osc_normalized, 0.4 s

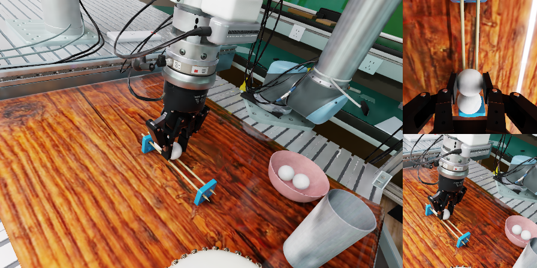R 502 18 55, 0 0 -100, 100 -2 0, 37. Camera 753 242 364, -66 -45 -60, -67 71 21

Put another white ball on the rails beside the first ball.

[-0.002, 0.001, 0.003, 0.000, 0.000, 0.000, -0.02]
